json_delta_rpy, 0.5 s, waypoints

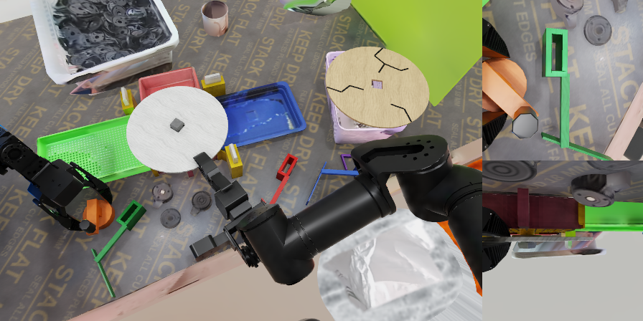R 499 -5 60, 97 26 0, 0 0 100, 5. L 473 246 21, -30 -22 -93, -59 81 0, 62. Camera 169 21 705, 41 -15 -90, -34 -94 0

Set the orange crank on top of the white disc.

{"right": {"position": {"x": 0.2, "y": -0.3, "z": 0.0}, "grip": 0.00}, "left": {"position": {"x": 18.4, "y": -33.8, "z": 47.4}, "rotation": {"roll": 0.0, "pitch": 0.0, "yaw": 20.3}, "grip": 0.23}}
